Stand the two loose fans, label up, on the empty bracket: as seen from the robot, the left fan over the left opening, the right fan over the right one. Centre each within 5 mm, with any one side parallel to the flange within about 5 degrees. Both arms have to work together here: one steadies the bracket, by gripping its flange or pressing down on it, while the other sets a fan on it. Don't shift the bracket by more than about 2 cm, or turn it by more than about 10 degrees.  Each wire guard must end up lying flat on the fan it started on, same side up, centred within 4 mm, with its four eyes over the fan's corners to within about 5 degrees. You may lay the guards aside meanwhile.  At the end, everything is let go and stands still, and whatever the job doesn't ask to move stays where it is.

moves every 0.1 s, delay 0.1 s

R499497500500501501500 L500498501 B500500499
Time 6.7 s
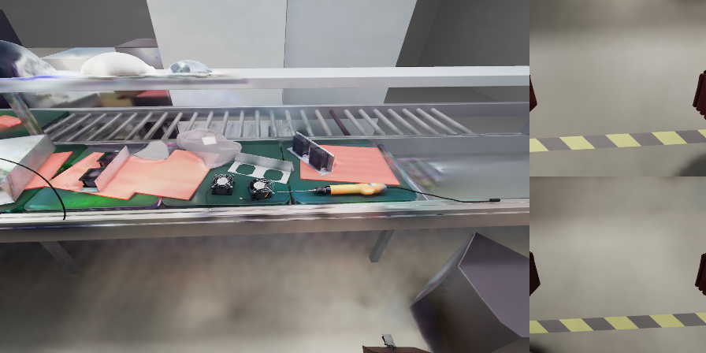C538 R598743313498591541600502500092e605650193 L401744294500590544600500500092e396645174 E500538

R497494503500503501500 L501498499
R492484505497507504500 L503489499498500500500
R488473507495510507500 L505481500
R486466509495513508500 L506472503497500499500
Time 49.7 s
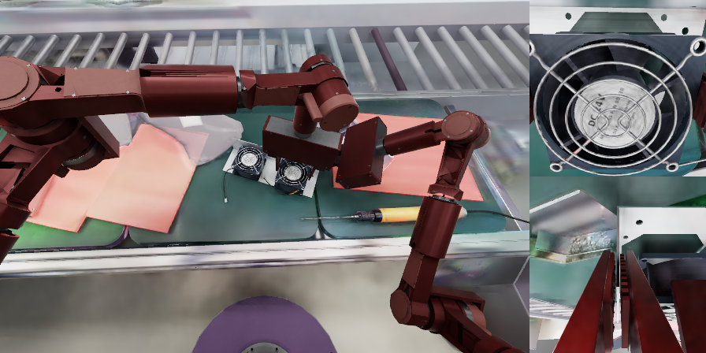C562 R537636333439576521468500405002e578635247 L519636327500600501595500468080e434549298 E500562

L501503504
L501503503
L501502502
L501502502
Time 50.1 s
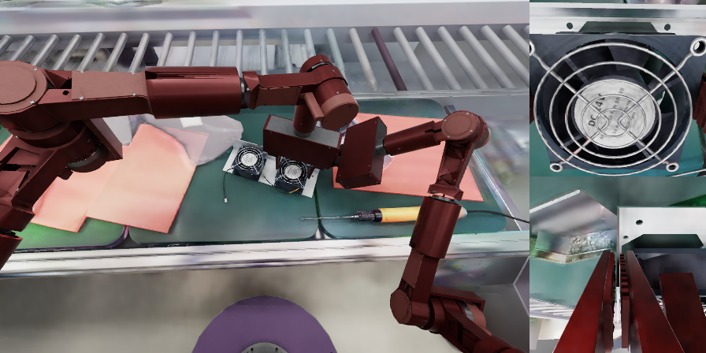C562 R537636333439576521468500405002e578635247 L519637329500600501595500468080e435550298 E500562

L501502502
L501502502
L501502502
L501502501
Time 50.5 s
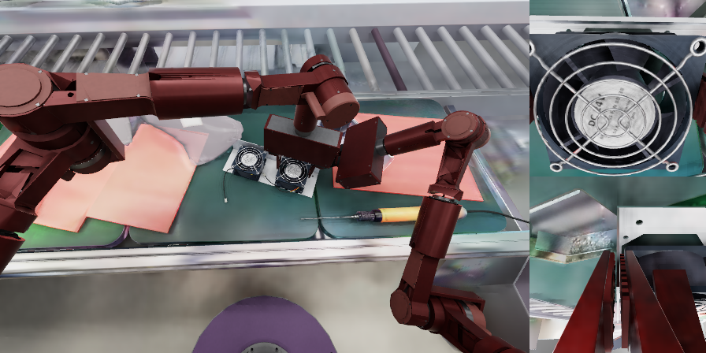C562 R537636333439576521468500405002e578635247 L520637330500600501595500468080e436550298 E500562

L501502501
L501502502
L500502501
L500502500
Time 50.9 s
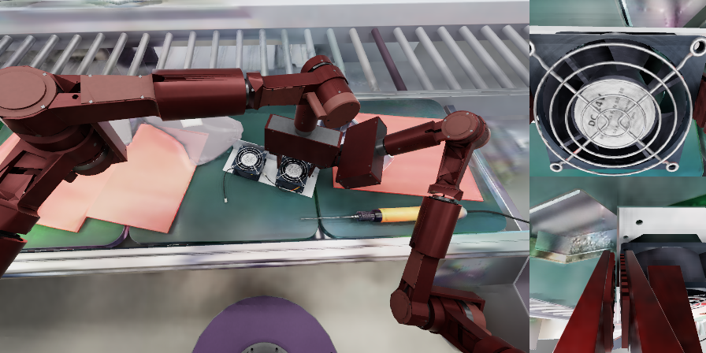C562 R537636333439576521468500405002e578635247 L520638330500600501595500468080e436551297 E500562

L500503500
L500503500
L500502500
L500502500
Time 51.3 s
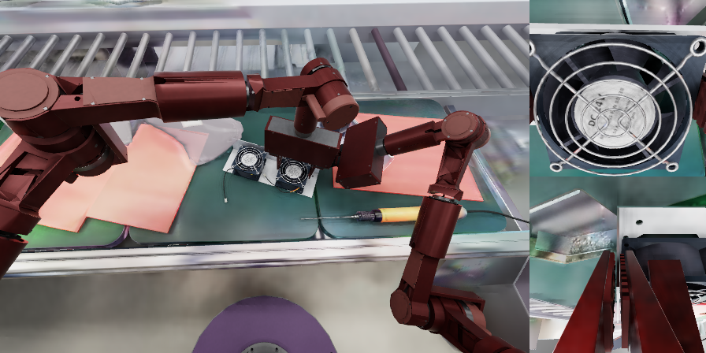C562 R537636333439576521468500405002e578635247 L520639330500600500595500468080e437551297 E500562

L500502500
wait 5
L500501500
hold
L500501499
L500501500
L500501500500500500514
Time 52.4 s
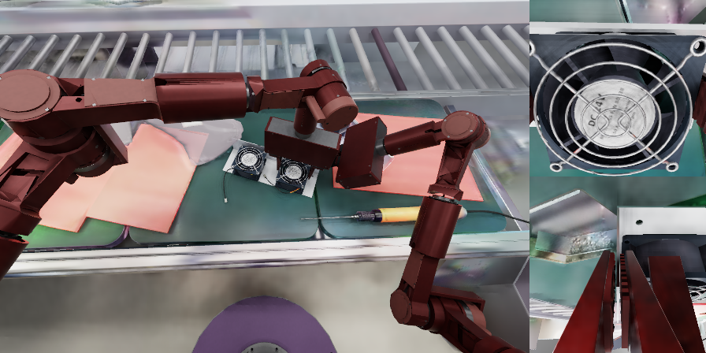C562 R537636333439576521468500405002e578635247 L520640330500600500595500468080e437552297 E500562

L500501500500500500513
hold
hold
hold
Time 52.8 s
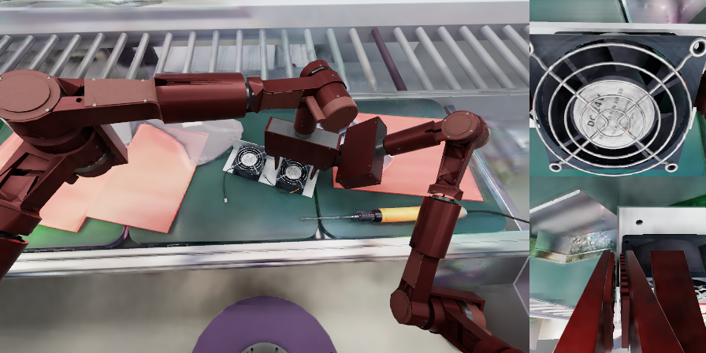C562 R537636333439576521468500405002e578635247 L520640330500600500595500468092e436551297 E500562

hold
L500497500
L500493499
L500479500
L500465501
L500461501
L500462500
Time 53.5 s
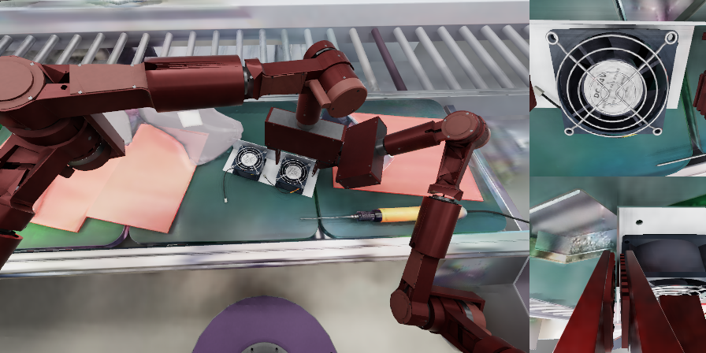C562 R537636333439576521468500405002e578635247 L520628330500600500595500468092e436546297 E500562

L500475500
L500488500
L500494501
hold
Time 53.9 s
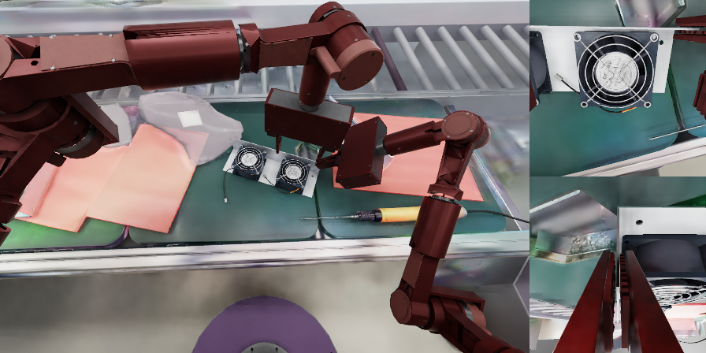C562 R537636333439576521468500405002e578635247 L520620330500600501595500468092e436541297 E500562

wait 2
R500500500500500500528
R500500499500500500528
R500500499500500500512
hold
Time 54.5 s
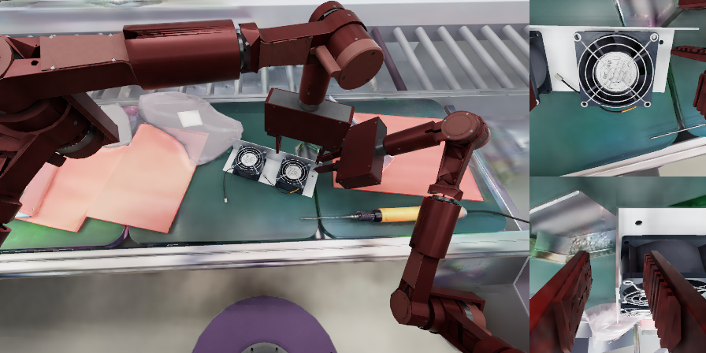C562 R537636333439576521468500405029e578635247 L520620330500600501595500468092e436541297 E500562

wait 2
R502494499
R504488499
R508474498
R512462496
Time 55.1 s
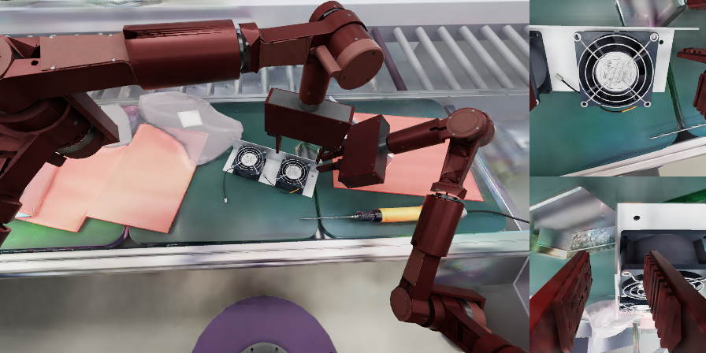C562 R539631332439576521468500405029e579634249 L520620330500600501595500468092e436541297 E500562

R509470498
R505483499
R503493499
R501498500
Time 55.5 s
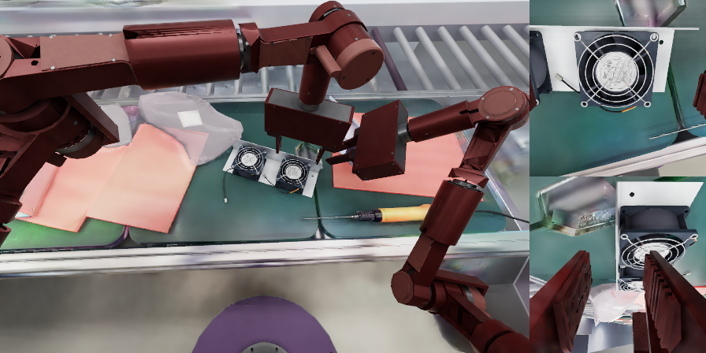C562 R541622331439576521468500405029e579631255 L520620330500600501595500468092e436541297 E500562

hold
hold
hold
hold
